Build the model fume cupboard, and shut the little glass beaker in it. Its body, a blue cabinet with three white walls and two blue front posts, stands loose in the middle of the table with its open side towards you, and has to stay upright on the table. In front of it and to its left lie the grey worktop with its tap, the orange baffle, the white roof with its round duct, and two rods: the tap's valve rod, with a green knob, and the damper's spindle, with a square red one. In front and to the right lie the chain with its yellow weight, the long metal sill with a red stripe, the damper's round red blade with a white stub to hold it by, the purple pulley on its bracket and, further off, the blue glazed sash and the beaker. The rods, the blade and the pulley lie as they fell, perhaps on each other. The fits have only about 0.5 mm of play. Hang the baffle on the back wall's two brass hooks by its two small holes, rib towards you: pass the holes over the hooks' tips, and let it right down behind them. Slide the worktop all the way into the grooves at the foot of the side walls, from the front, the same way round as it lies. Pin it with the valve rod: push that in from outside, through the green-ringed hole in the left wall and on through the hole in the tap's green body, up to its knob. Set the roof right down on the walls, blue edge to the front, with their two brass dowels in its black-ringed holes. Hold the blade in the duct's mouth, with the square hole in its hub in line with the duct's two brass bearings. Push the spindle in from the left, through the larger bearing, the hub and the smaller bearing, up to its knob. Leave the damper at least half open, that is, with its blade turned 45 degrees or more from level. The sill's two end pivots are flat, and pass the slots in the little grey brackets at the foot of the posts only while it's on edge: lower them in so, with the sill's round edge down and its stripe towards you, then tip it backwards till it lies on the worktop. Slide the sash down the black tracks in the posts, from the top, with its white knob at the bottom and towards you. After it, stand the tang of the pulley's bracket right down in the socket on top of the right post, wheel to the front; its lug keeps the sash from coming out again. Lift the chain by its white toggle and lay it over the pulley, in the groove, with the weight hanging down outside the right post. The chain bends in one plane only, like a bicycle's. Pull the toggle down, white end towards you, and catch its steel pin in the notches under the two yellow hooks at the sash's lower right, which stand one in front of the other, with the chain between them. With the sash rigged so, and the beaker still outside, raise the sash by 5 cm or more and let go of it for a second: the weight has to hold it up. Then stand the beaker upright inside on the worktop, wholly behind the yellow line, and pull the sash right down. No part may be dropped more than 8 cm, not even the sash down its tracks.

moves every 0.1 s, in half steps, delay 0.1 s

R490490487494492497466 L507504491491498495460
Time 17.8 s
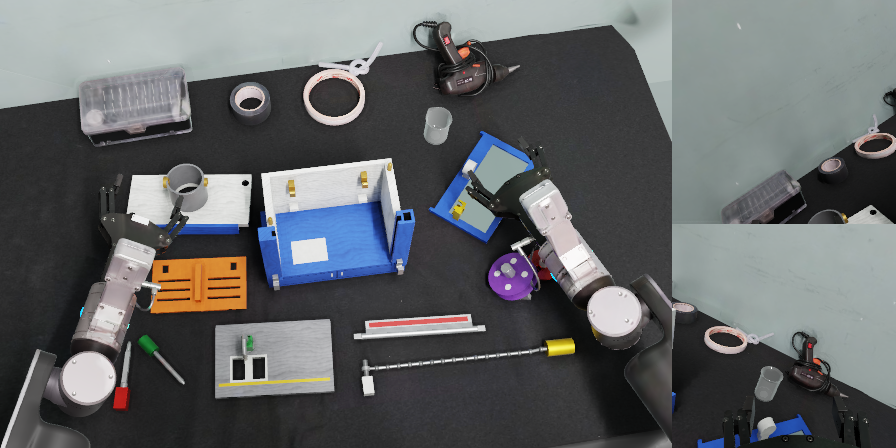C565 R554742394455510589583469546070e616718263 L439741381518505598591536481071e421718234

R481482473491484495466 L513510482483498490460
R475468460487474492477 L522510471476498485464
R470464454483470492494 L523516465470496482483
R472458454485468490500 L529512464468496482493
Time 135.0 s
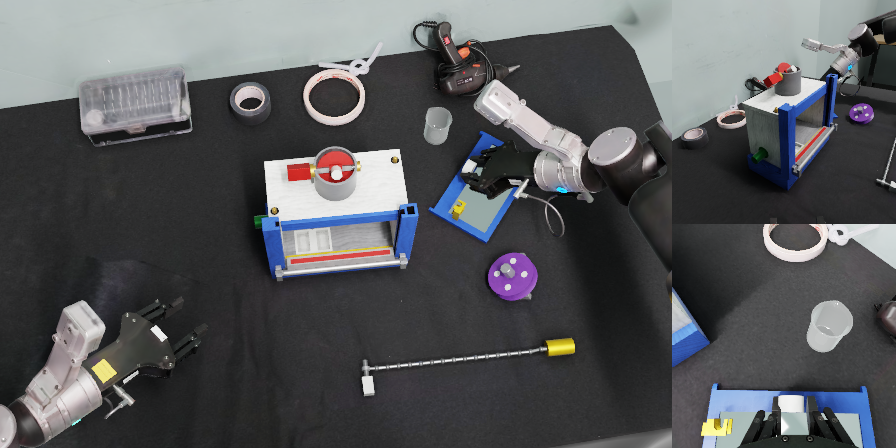C565 R549768403441571538554500584022e605692304 L456745340568531567570501429035e391667235

R500438500508488487490
R499436496513480480490
R493438491515476476490
R493444489515476476490
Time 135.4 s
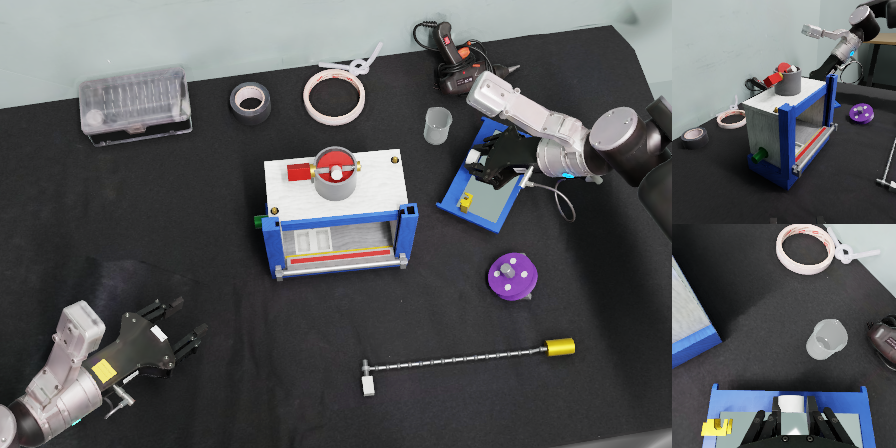C565 R549759402444574537547492588022e611687304 L456745340568531567570501429035e391667235

R490446487515474476490
R490448485516474474490
R486450482516474474490
R483452478515474476490
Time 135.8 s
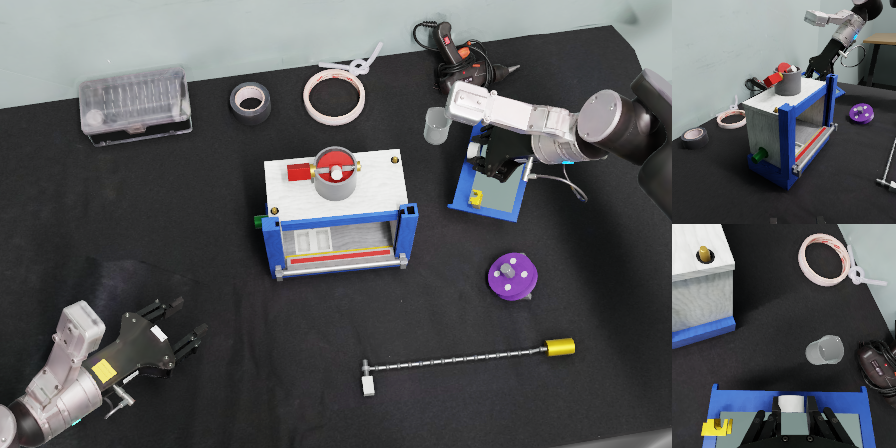C565 R547748399453581535524473593022e615679305 L456745340568531567570501429035e391667235

R481454475513474476490
R479454473513474476490
R476454471515474476490
R474456468515474476490
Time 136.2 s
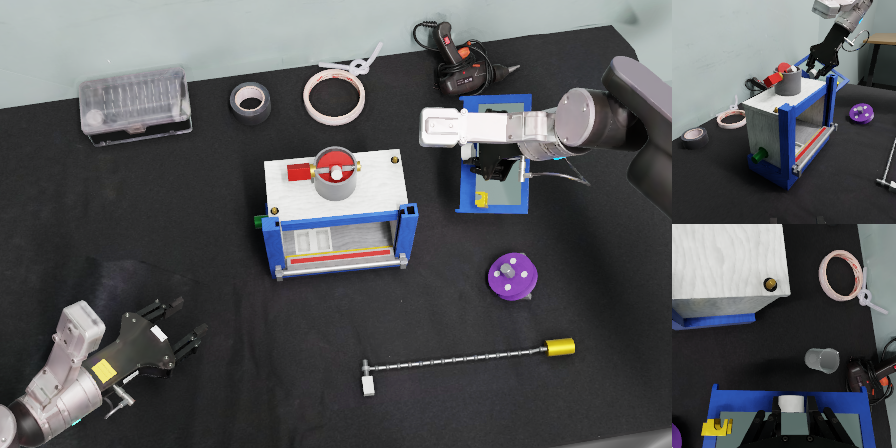C565 R544739393461585536501462592022e617672306 L456745340568531567570501429035e391667235

R472458466513474476490
R470460466513474476490
R467462463515472476490
R463464459515472476490
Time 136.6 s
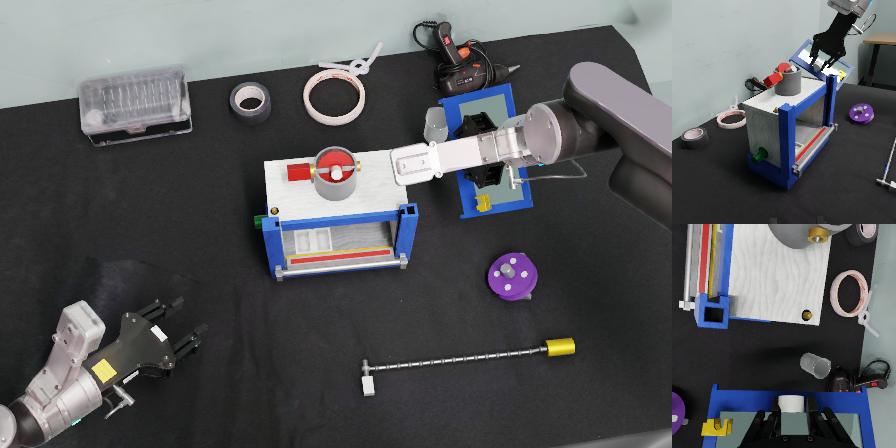C565 R539732387470588538477455586022e617666307 L456745340568531567570501429035e391667235

R463466459513472476490
R461466458513472476490
R459468458515472476490
R457470456515472476490
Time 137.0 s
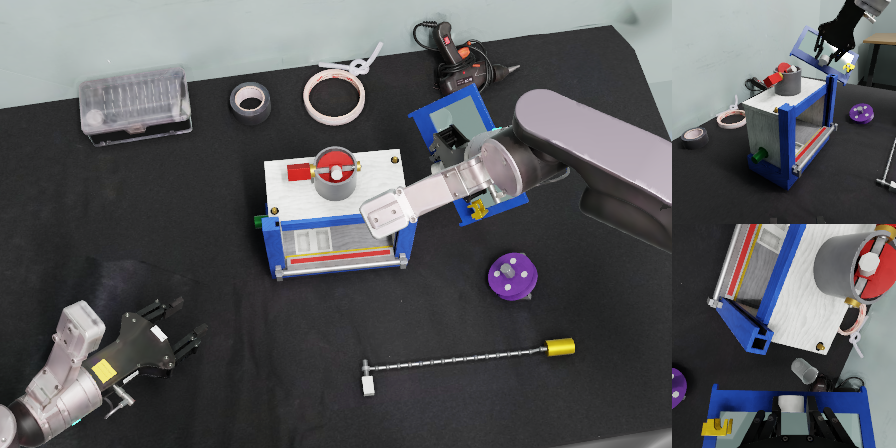C565 R534727380478589541456454577022e615660308 L456745340568531567570501429035e391667235

R458474454513472476490
R457474456513472476490
R457478458513472476490
R457480458515470478490
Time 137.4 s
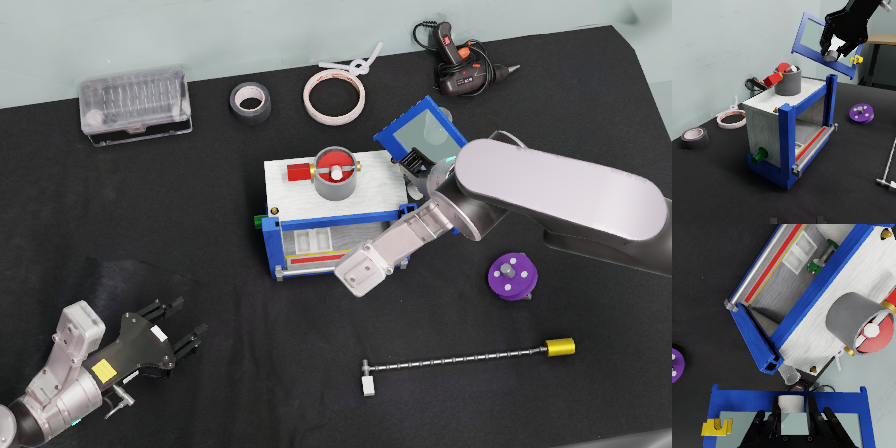C565 R525721370486588546432457560022e609653311 L456745340568531567570501429035e391667235

R457482458515470478490e457444508
R459484458513472476490e451436507
R462484467516472474490
R462488469517470476490
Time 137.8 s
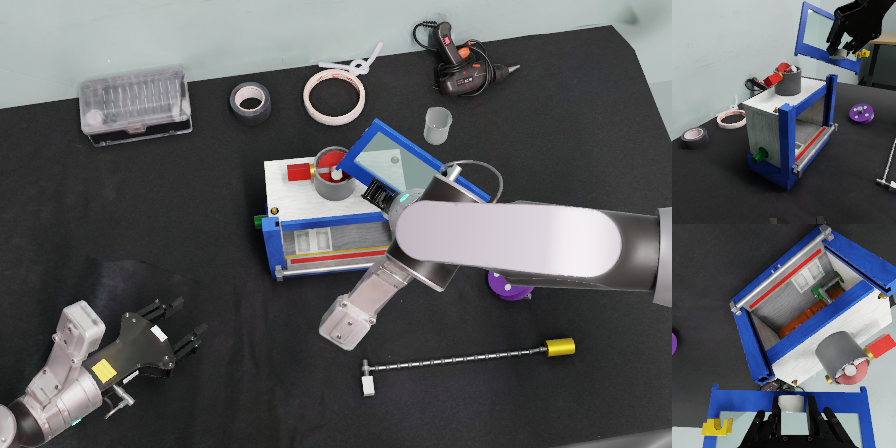C565 R517718362490585552415465541022e600643313 L456745340568531567570501429035e391667235

R464494469515470478490
R464498469515472476490e440442494
R467502477515472476490e435438491
R472500486517470476490
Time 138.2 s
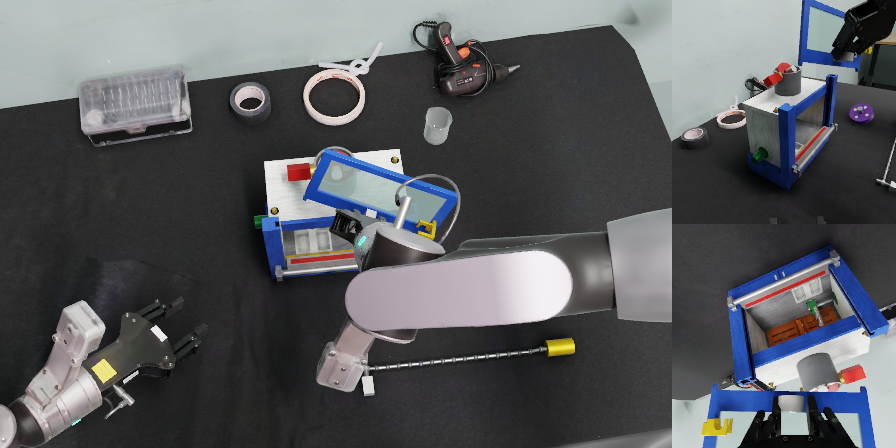C565 R510717356493580559405477519022e590636313 L456745340568531567570501429035e391667235

R478506495517472476490
R478512497517472476490e445468489
R485518506515474478490e449470487
R490516513515476480490
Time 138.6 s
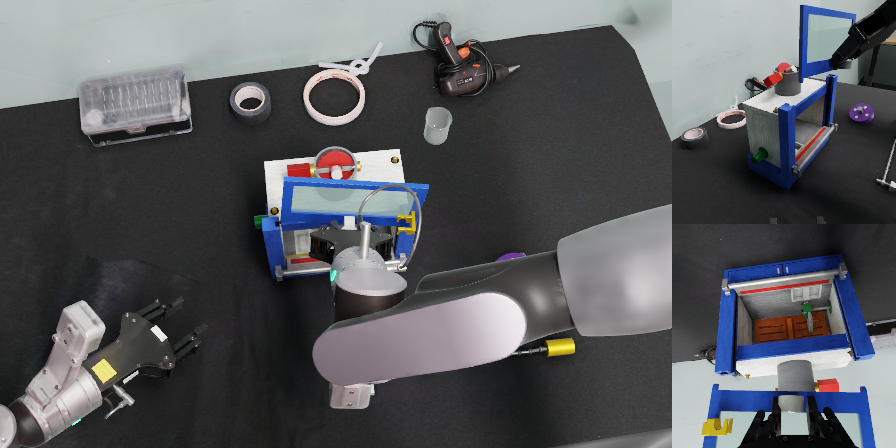C565 R505719355492574567400492498022e580629312 L456745340568531567570501429035e391667235

R496510512510486489490
R499510510504496497490
R498510512
R498512512500498498490
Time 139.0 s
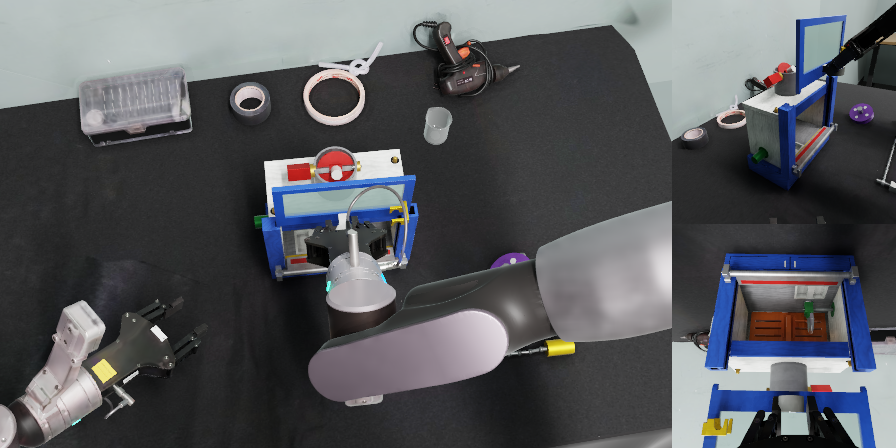C565 R504721357492571570401499489022e575628311 L456745340568531567570501429035e391667235

R498510512
R498510512
R497512510
R497508506
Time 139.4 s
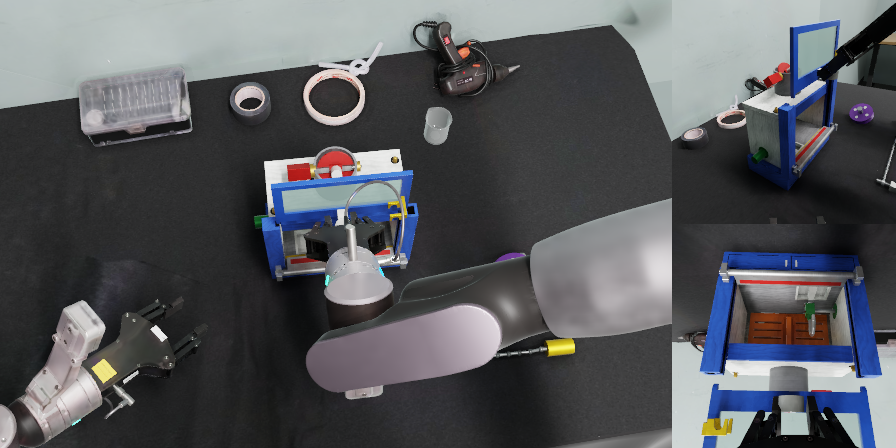C565 R504723360492571570401500488022e574629311 L456745340568531567570501429035e391667235

R500504502
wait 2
R498502500
R498504500
R498506500
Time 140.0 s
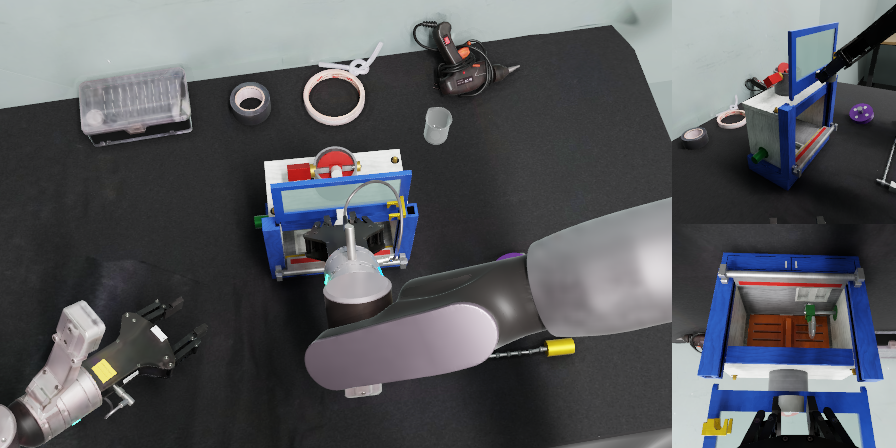C565 R504724360492571570401500488022e574629312 L456745340568531567570501429035e391667235

R498504500
R500504500
R500502502
R500504502
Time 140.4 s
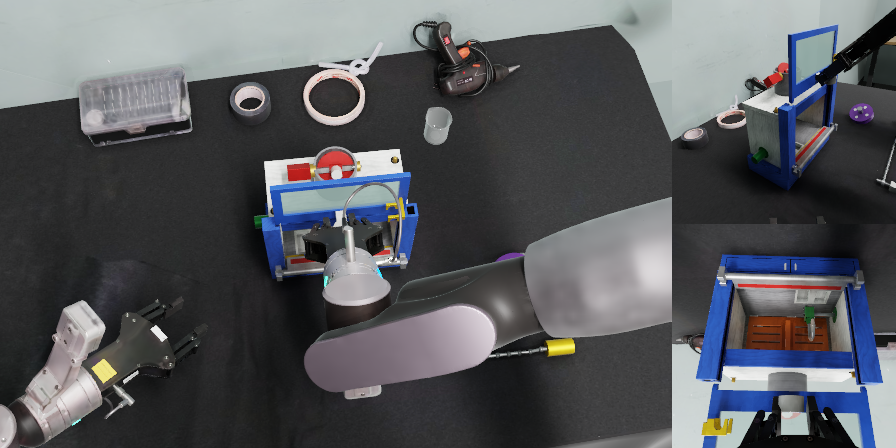C565 R504725360492571570401500488022e573630312 L456745340568531567570501429035e391667235

hold
R500504500
R500506500
R500506500
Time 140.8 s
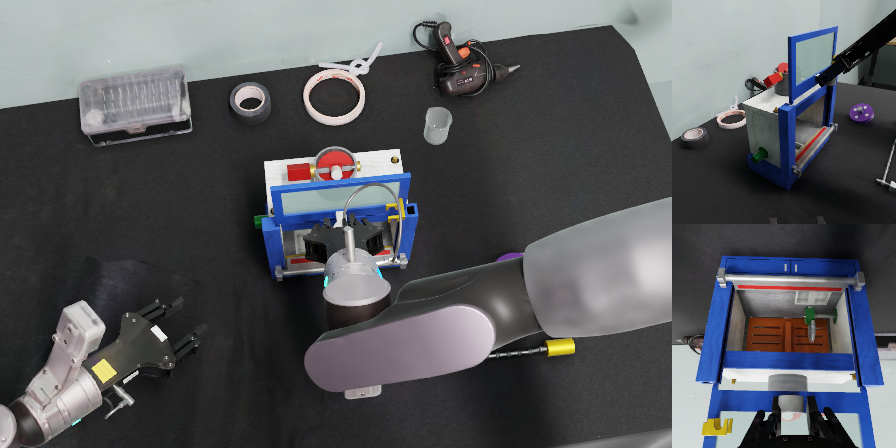C565 R504726360492571570401500488022e573630312 L456745340568531567570501429035e391667235

R498506500
R498506500
R500506500
R500504500
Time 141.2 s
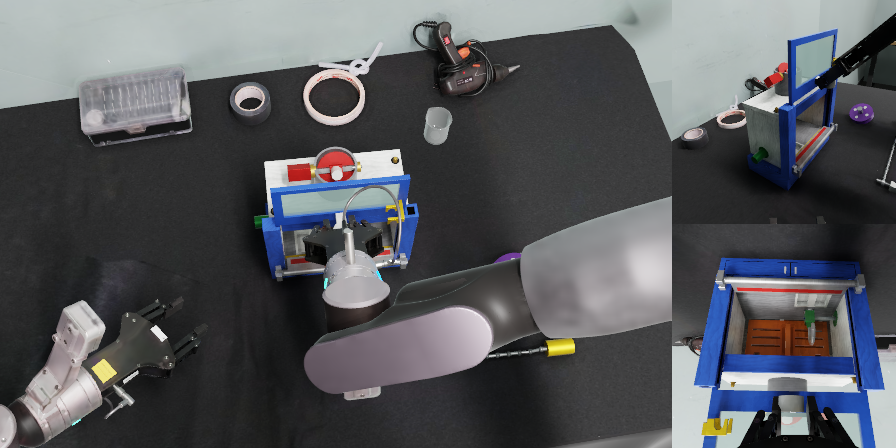C565 R504727360492571570401500488022e573631312 L456745340568531567570501429035e391667235

hold
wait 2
R500512500
R500524500
R500540498
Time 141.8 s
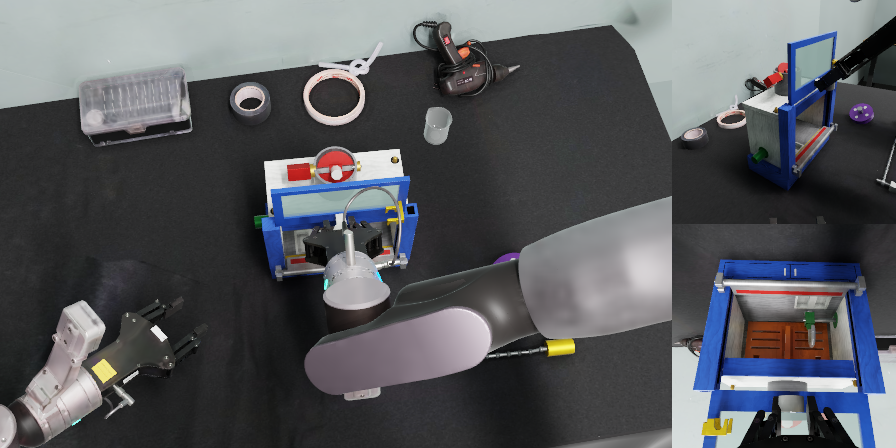C565 R504729360492571570401500488022e572632313 L456745340568531567570501429035e391667235

R500548500
R500560498e494556517
R500568498e498566518
R500572498
